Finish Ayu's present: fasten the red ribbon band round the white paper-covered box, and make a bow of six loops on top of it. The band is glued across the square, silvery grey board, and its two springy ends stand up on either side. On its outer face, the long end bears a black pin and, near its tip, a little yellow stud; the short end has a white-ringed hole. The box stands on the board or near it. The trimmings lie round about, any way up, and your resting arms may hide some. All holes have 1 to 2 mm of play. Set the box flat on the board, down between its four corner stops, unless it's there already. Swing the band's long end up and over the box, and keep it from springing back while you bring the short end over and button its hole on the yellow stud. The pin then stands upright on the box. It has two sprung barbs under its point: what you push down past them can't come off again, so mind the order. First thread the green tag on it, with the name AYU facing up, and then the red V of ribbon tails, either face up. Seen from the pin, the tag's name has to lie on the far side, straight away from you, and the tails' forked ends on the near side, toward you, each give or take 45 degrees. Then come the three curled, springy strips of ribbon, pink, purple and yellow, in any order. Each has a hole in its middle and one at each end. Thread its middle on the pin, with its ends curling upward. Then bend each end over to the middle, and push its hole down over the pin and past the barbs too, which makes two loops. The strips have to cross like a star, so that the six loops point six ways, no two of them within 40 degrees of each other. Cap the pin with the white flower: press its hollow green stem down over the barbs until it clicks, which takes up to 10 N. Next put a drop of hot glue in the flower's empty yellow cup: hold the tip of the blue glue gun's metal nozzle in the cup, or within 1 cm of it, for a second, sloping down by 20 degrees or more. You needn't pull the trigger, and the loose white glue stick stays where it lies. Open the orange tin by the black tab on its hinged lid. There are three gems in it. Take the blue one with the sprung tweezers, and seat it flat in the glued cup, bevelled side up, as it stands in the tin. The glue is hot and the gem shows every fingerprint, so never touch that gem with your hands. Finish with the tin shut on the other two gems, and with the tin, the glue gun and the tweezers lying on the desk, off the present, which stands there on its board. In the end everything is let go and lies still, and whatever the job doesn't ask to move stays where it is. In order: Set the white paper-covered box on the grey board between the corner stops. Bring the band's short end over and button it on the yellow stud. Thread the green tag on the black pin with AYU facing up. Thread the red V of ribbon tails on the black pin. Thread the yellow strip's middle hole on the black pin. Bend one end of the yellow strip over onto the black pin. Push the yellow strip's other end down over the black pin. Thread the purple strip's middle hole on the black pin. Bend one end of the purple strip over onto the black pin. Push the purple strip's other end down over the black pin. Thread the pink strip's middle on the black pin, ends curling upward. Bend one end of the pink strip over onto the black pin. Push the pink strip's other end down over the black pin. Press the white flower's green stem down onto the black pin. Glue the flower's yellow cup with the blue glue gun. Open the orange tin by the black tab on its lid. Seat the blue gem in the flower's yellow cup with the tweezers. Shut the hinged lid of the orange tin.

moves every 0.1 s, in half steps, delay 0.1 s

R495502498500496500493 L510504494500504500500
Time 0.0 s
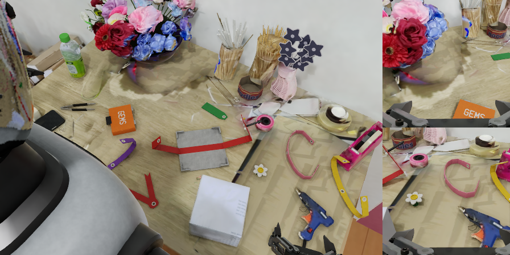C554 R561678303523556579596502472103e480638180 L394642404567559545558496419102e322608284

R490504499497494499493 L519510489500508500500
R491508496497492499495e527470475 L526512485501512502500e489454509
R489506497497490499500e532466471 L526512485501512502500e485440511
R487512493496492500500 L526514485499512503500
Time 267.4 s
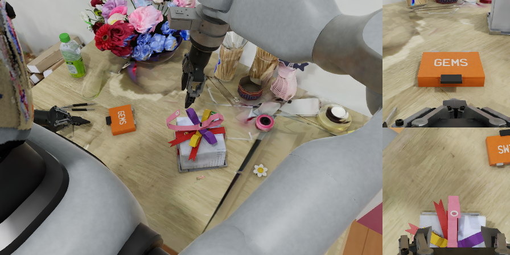C554 R492649377474597497486500599061e558561306 L411706402585547524527500404000e320614318

R482550496500500488484
R473558490500498488476
R479554491500498488485
R485542494499498494491
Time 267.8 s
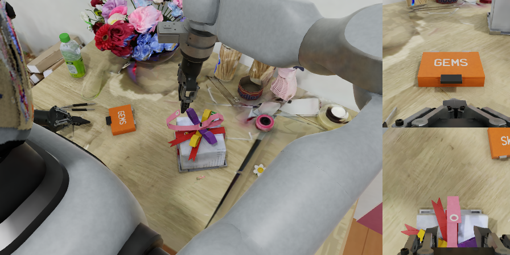C554 R489659377483598498487499599036e556563309 L411706402585547524527500404000e320614318

R488534495
R497518499
R499506498
R498500501500500500477
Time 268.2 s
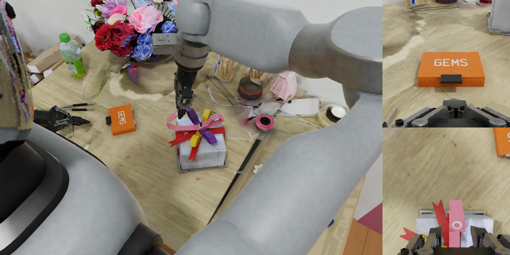C554 R488663376483599497486500599035e555564311 L411706402585547524527500404000e320614318

R498500501500500500477
R498500501500500500484
R498500501500500500493
R500500500500500500493
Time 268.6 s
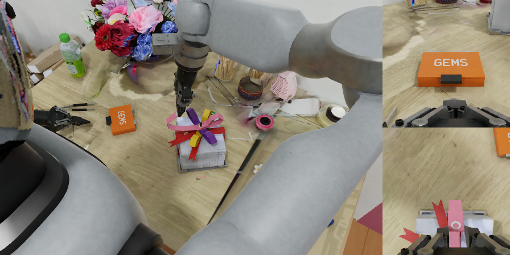C554 R488663376483599497486500599020e556565311 L411706402585547524527500404000e320614318

R500500500500500500493
R515508503498500517490
R530516504495500532490
R546520508494504538490
R541518507494504538490
R536520507495504535490
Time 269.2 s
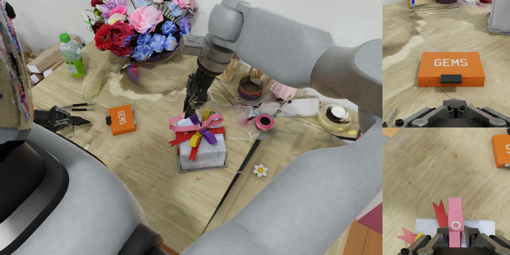C554 R494667377459591494485500599020e563575305 L411706402585547524527500404000e320614318

R533522506495502532490
R521514504497502520490
R518516504497502515490
R510514501497500520490e502520499
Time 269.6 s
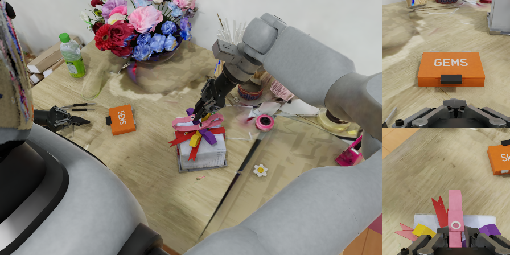C554 R498670377444583492485500599020e567584302 L411706402585547524527500404000e320614318

R518520504496502518490e500520500
R518514504498502508490
R510510501498502505490
R505510502499500507490
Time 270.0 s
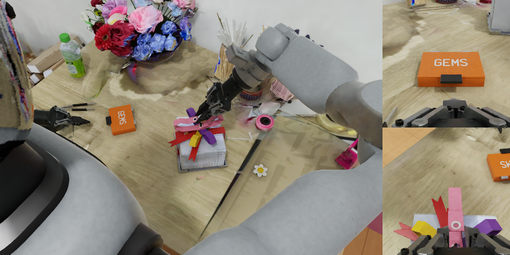C554 R500673378437577491486500599020e567588302 L411706402585547524527500404000e320614318

R507510501499500510490
R510510501499500510490
R507510501499500510490e496506505
R507510501499500510490e495500507
